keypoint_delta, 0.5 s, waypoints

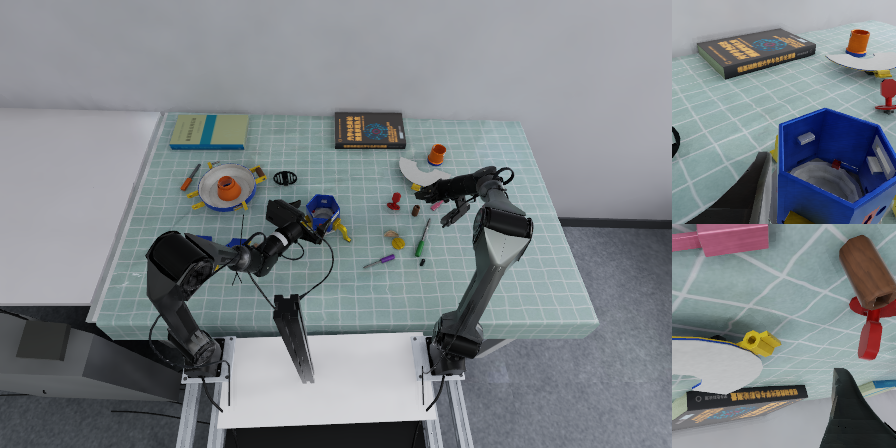R 282 879 651, -60 71 37, -70 -24 -67, 28. L -52 833 543, 56 27 79, 82 0 -57, 99. Camera 968, 1 85 52, 100 -2 0

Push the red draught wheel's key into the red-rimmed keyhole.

R497504507468482490477464504 L500500500
